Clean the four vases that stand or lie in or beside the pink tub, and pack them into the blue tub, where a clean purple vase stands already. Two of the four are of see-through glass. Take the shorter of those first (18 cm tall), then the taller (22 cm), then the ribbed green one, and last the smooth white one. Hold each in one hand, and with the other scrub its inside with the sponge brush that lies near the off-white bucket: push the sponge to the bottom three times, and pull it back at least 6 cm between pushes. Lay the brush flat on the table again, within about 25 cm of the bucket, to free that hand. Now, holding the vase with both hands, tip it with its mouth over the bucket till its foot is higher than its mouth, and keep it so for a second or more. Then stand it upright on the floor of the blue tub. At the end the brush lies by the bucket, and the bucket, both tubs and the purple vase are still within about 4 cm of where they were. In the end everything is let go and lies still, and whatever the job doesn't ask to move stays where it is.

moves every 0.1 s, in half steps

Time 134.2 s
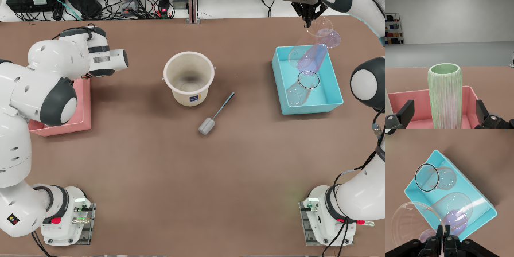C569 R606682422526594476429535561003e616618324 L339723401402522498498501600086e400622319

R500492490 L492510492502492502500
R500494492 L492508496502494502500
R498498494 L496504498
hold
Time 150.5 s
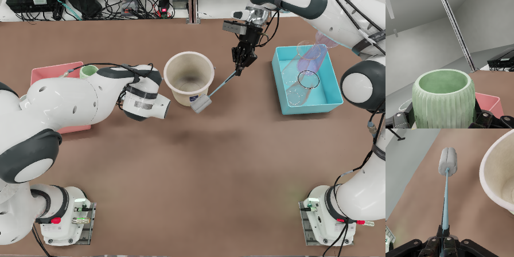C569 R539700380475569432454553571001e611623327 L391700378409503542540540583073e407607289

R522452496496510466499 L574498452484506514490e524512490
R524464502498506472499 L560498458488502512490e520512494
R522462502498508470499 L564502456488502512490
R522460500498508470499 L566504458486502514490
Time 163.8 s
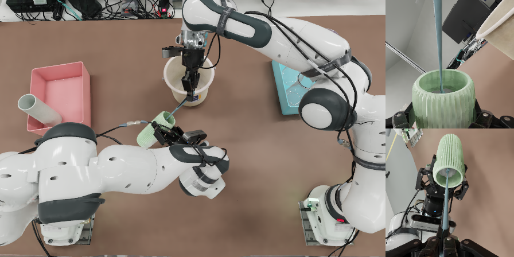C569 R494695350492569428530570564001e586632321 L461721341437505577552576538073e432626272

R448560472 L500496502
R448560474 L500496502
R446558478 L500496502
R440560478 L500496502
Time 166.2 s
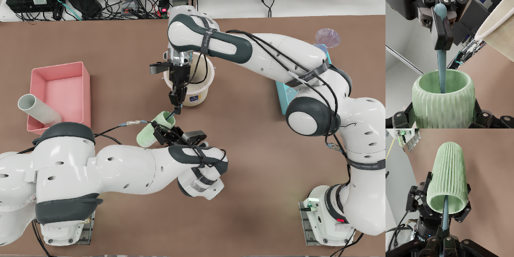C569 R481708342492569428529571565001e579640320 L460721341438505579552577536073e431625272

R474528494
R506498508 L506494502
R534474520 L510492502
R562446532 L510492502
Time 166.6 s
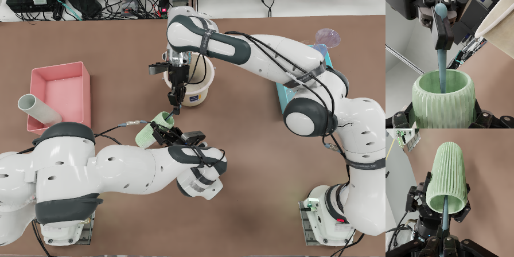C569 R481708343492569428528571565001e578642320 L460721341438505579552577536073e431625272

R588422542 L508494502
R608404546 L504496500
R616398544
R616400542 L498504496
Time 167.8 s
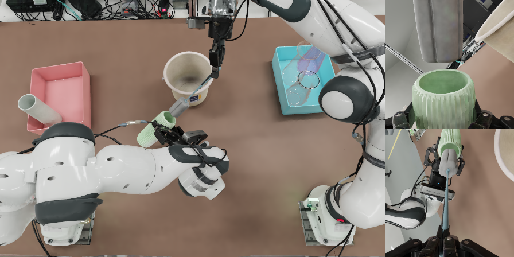C569 R515674361491569428530570564001e596625322 L461720341438505578553577537073e431625272

R514500496 L496504500
R514500496 L496504500
R514500496 L496504500
R514500496 L496504500
R514500496 L496504500
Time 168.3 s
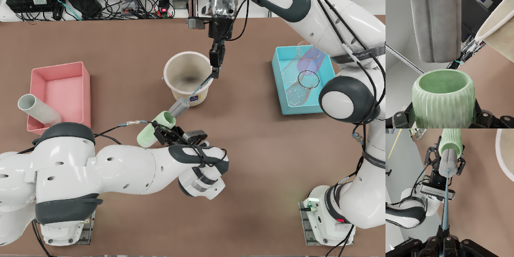C569 R515674360491569428529571565001e596624322 L461720341438505578553577537073e431625272

R512500498 L496504500
R510500500 L496502500
R506500500
R504502502
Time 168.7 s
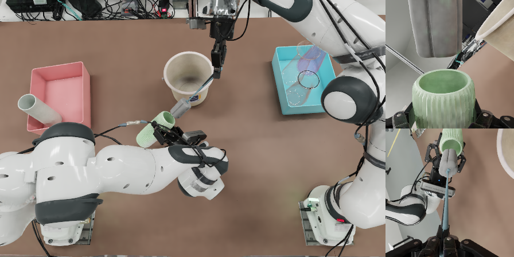C569 R517674360492570429528570565001e597623321 L461720341438505578552577537073e431625272

R502504502
R502504504
R500504504
R500504504
R500504504
R500504504
R500504504
R500504504
R500502504
R498502504
R498502504
R508502510502500502499
R518500516502498506499
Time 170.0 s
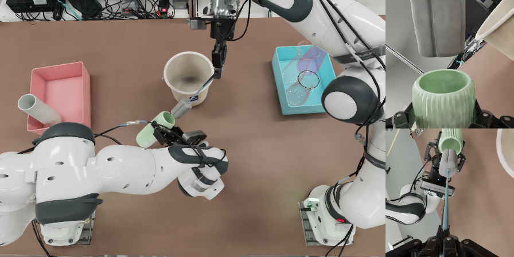C569 R518674360492570429528570566001e598623321 L461720341438505578552577537073e431625272

R534514526506494516499
R546526532508490526499
R552546536512486536499
R554560536514482540499
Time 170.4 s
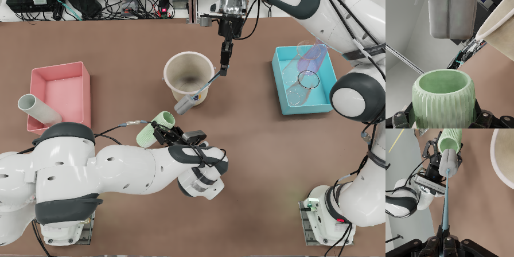C569 R524678366487571431513570570001e602620320 L461720341438505578552577537073e431625272

R550572530516480542499
R544578524516480542499
R530562514514486532499
R524564512512486530499
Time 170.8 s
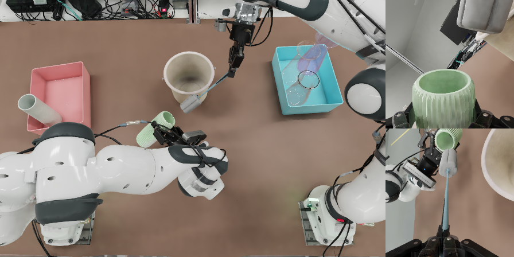C569 R531690371480573435492565575001e608615319 L461720341438505578552577537073e431625272

R518566512514486532499
R512560512512488530499
R512568514512488530499
R508572514512488532499
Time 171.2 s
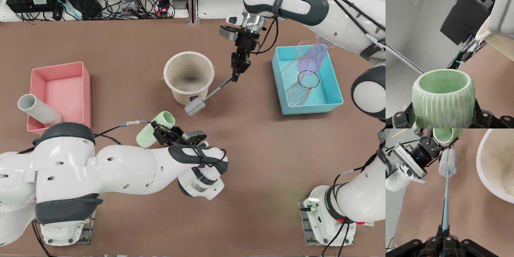C569 R536701373476574438476558578001e611614318 L461720341438505578552577537073e431625272

R502566514510488532499
R498570512510488534499
R492572512510488536499
R486568512508490536499
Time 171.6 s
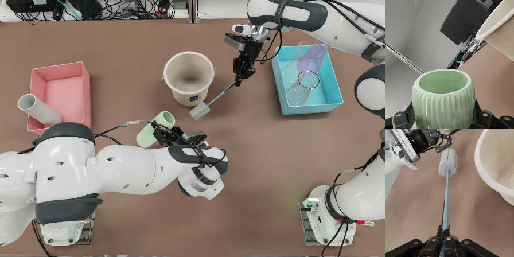C569 R540713375472576441461547579001e613614319 L461720341438505578552577537073e431625272

R478574512508492538499
R472580514508492540499
R470574514508492538499
R468578512508492540499
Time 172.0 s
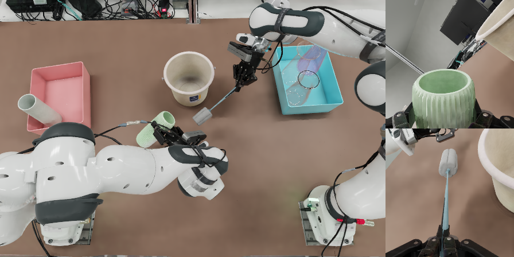C569 R541725376466575443447535577001e615616322 L461720341438505578552577537073e431625272

R464580514510490542499
R462568512508494538499
R460572512508492540499
R458576512510492542499
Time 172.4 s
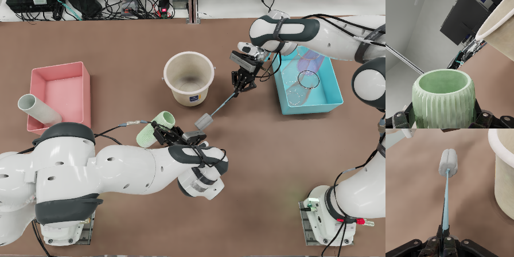C569 R541736376460573445437522574001e616620325 L461720341438505578552577537073e431625272

R458562512508494536499
R460562512506498532499
R460554512504500528499
R458548512502502526499
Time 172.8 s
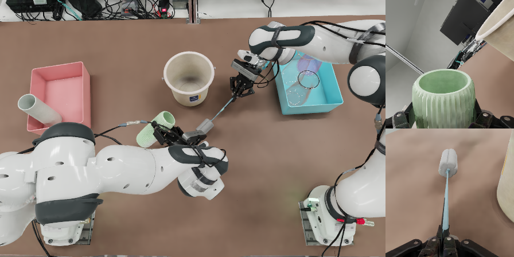C569 R540748376455571446429507570001e618625330 L461720341438505578552577537073e431625272

R460542512500504524499
R460534512500506520499
R462522514498508518499
R464516516498510514499
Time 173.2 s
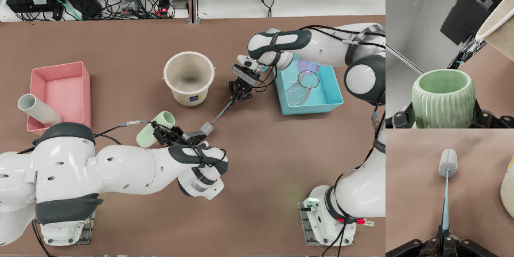C569 R539754375452570446426502568001e618629333 L461720341438505578552577537073e431625272

R464512516496510512499
R466512516496510512499
R466514516494510510499
R466516516494510510499
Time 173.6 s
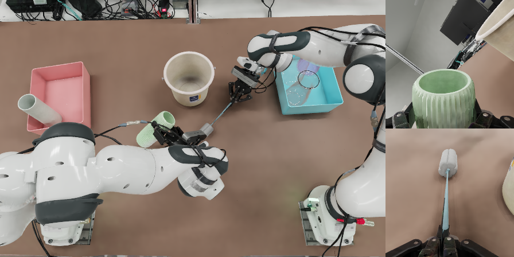C569 R539756375452569446426501567001e618630333 L461720341438505578552577537073e431625272

R466516518494512510499
R466512520496510510499
R466508522496510510499
R466506522496510510499
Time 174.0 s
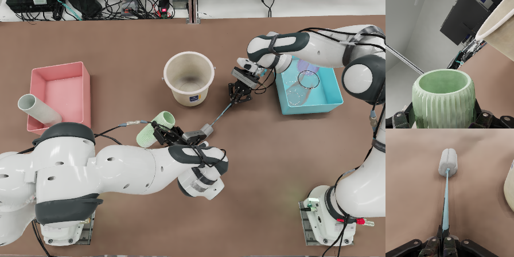C569 R539758374452569446426501567001e618631334 L461720341438505578552577537073e431625272

R466504522496512510499
R466504520496512508499
R466504520496512508499
R466502520496512508499
R466502520496512508499
R466502520496512508499
R466502520496512508499
R466502520496510508499
R472502516496510508499
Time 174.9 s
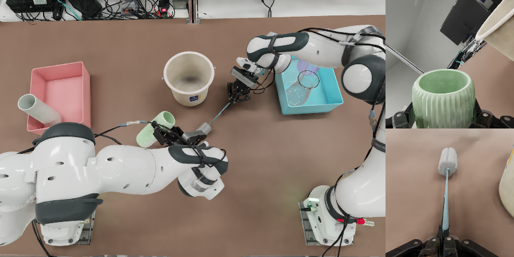C569 R537758376450568447428500569001e618632334 L461720341438505578552577537073e431625272

R480502514496506506499
R486500510496506504499
R488498510496504504499
R488496508496504504499
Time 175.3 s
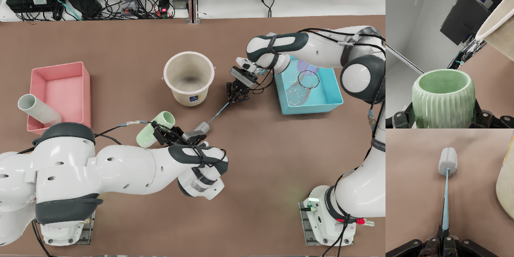C569 R536759376448568447428500570001e618633335 L461720341438505578552577537073e431625272

R488496506496504504499
R490496506496504504499
R490496504496504502499
R490496504496504502499
R490496504
R490496504
R490496504
R490496504
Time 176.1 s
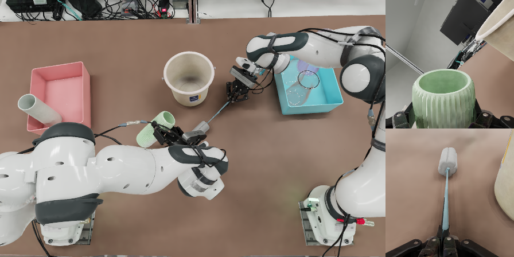C569 R535759377448567447429499570001e619634335 L461720341438505578552577537073e431625272

R494496504
R496496502
hold
R498496498
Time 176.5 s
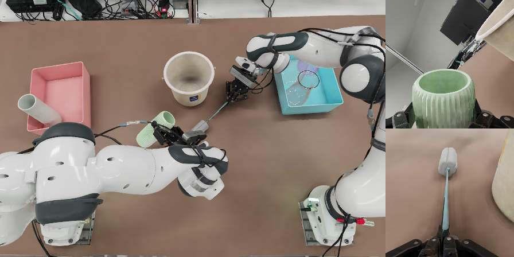C569 R535759377447567448429499571001e619634336 L461720341438505578552577537073e431625272

R498496498
hold
hold
hold
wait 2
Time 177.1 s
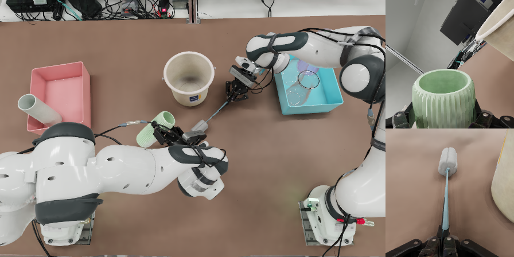C569 R535759377447566448430500571001e619634336 L461720341438505578552577537073e431625272

hold
hold
hold
hold
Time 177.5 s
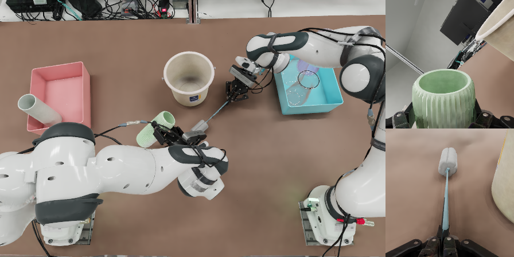C569 R535758377447566447430500571001e619634336 L461720341438505578552577537073e431625272

hold
hold
R500500500500500500540
R502500500500500500540
R506486504500500500540 L508498506
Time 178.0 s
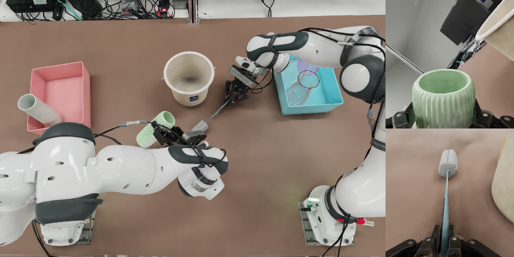C569 R535758377447566447429500571014e619634336 L461720341438505578552577537073e431625272

R510474508500500500530 L516494510498500498490
R514448516502500500518 L530488518494500496490
R520424520502500500505 L542482526492500496490
R520428516 L538484524490500498490
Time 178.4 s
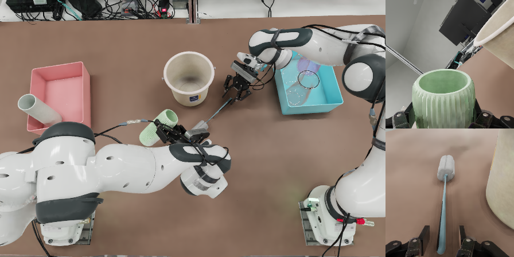C569 R535753380445564447430499571044e620633335 L464718343438506579554576536073e431625273

R516416510 L542484530488502498490
R506408504506500496500 L546484532486502498490
R500400500508500496500 L554482536484504496490
R492396496508502496500 L560480538482504496490
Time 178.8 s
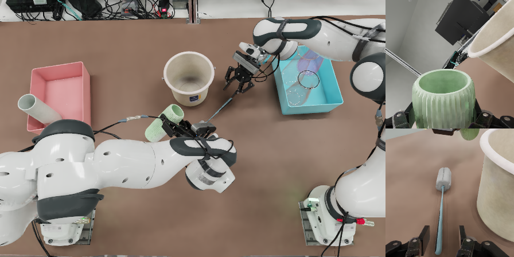C569 R535740383444565448430498572044e621628332 L471715347439511578556576533073e431625274

R490394492508502496500 L564478540482504494490
R490398486508502496500 L566476542482504494490
R498428484506500496500 L550484532486504496490
R498432480506502496500 L550484532486504496490
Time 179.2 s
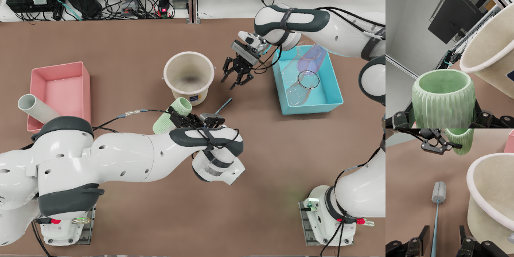C569 R531726384444566450431496572044e621621327 L478711352440517578559576528073e431625276

R494428480 L554484532486504496490
R488418480504502498500 L564482536484506496490
R494434482 L552488530486504498490
R490430482506502498500 L550490528488504498490
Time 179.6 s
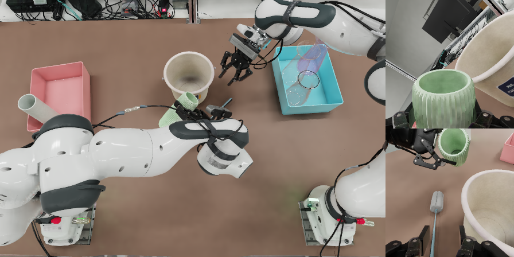C569 R527716383443566451431494572044e621617323 L485708355441522577560576524073e431626277

R484426482506504498500 L548492528488504498490
R478418480506504498500 L552494528486506496490
R488436480506502498500 L542496522488504498490
R484434478 L536496520490504498490
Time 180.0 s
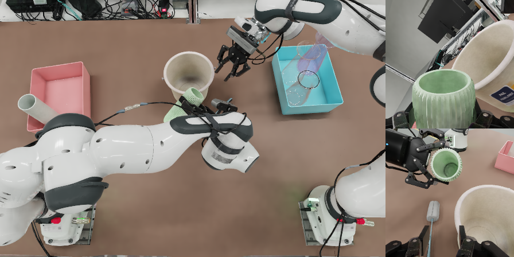C569 R523705382442566452432492573044e620613320 L489706358442526577562576521073e432627279

R478432478504504500500 L532498516490504498490
R470424476504504502500 L532500514490504498490
R480440480 L528502512492504498490
R472442476506504500500 L522504510492504500490
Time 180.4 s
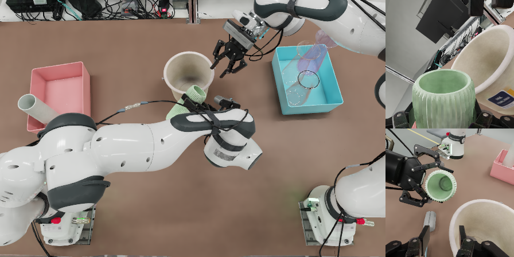C569 R518696380439564453433490574044e619610316 L492705360442527577562576520073e432628279

R462442472506504502500 L518506506492504500490
R452438466504504504500 L516506506494504500490
R444474460506504502500 L514504506494502500490
R442510456506504500500 L514504506494502500490
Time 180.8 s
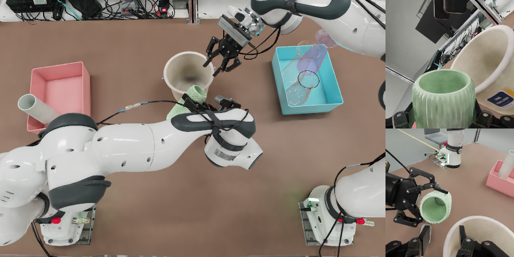C569 R510688376436561453434488574044e618608313 L492705360442527577562576520073e433628279

R442540456506506498500 L514504504494502500490
R448556456506506498500 L514504504494502500490
R456558462506504496500 L512502504494502500490
R464552472506502498500 L510502504494502498490
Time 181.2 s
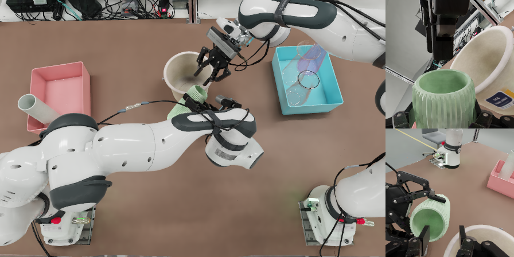C569 R502693370436562454435488575044e615608313 L493705360442528577562576519073e433629279

R470544480506502498500 L508504504494502498490
R474536486506502500500 L508504502494502498490
R482528492506502500500 L508504502494502500490
R484524494506502500500 L508504502
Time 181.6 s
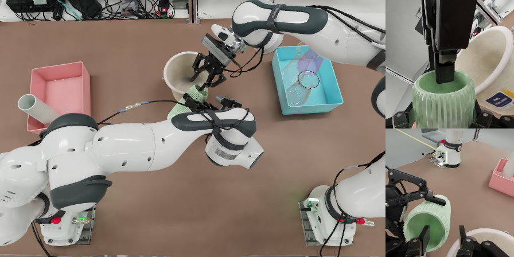C569 R498698366436562454435488575044e614609314 L493705361443528577562576519073e433629280

R486522494506502500500 L508504502
R484524494506502500500 L508504502
R484524492506500500500 L508504502
R482526490508500500500 L506504500
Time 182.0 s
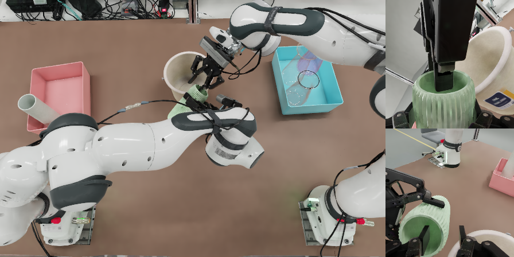C569 R497699366436562454435489575044e613609314 L493705361443528577562576518073e433629280

R484524492508500500500 L504504500
R488520496508502500500 L502504498
R494516498508500500500 L500504498
R496514500508500500500 L500504496
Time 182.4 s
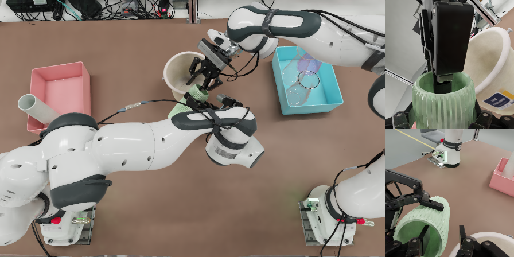C569 R495701365436562454435489575044e612610314 L494705361443529577562577517073e433629280

R498512500508500500500 L500504496
R498512500508500500500 L500504496
R498512500508500500500 L500504496
R498512500508500500500 L500504496
R498512500508500500500 L498504496
R498510498506500500500 L498502498
R500506498
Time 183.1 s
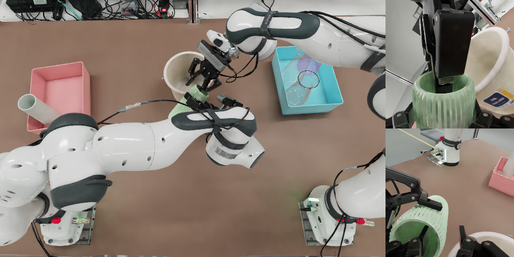C569 R494702364436562455435487575044e612610314 L494705361443529577562577517073e433629280

R502502500
R504500502
R506500502
R506500502
R506500502
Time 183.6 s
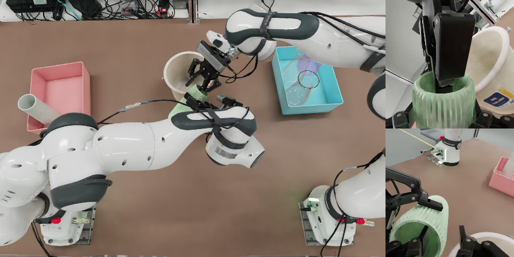C569 R494702364436562456435487575044e612610314 L494706361443529577562577517073e433629280

R506500502
R506500502
R506500502
R506500502
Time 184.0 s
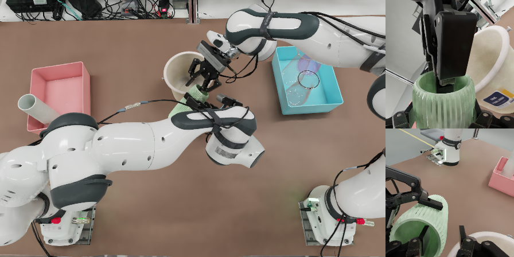C569 R494703365436562456435486575044e612610314 L494706361443530577562576517073e433629280

R504498500
hold
R502496496
R502496496
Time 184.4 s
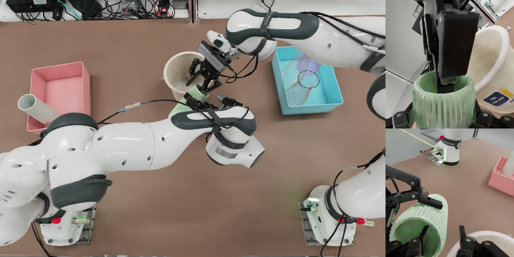C569 R494703365436563456435486575044e612610314 L494706361443530577562576517073e433629280

R502496498
hold
hold
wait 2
R502496496500500498484
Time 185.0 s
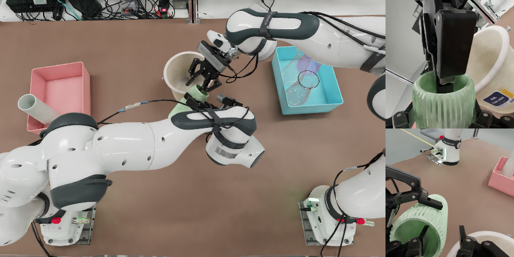C569 R494702365436563456435486575044e612610314 L494706361443530577562576517073e433629280

R500494492500500498484
R500494492500500498460
R500496494500500498470
R500498496498502500472
